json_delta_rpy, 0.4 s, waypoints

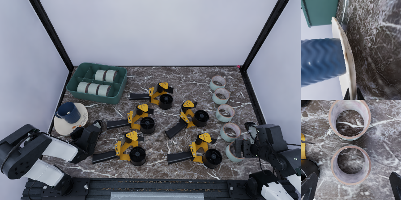R 162 -374 116, 52 2 -85, 4 -100 0, 94. L 265 405 35, 72 56 -41, -30 -29 -91, 8. Camera -121 12 860, 57 3 -82, 2 -100 -2

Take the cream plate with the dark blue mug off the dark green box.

{"right": {"position": {"x": -0.2, "y": -0.2, "z": -0.8}, "rotation": {"roll": 0.4, "pitch": 0.0, "yaw": -0.4}, "grip": 1.00}, "left": {"position": {"x": -0.1, "y": 8.0, "z": -16.0}, "rotation": {"roll": 0.5, "pitch": 4.2, "yaw": 1.0}, "grip": 0.00}}
